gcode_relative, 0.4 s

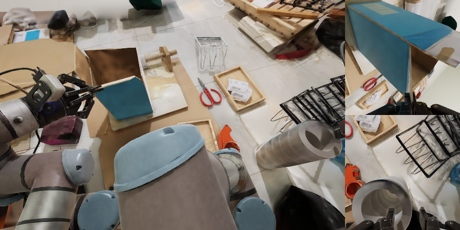R 219 -456 338, -1 0 -100, -11 -99 0, 42. L 335 246 365, 73 -49 -48, 65 28 70, 3. Camera 72 -1 760, 42 4 -91, 4 -100 -3

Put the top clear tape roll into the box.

T1 G91 G1 X-1.2 Y0.4 Z-19.1 A0.1 B0.0 C0.0 S44.2
T2 G91 G1 X0.0 Y0.0 Z0.0 A0.0 B0.0 C0.0 S0.3
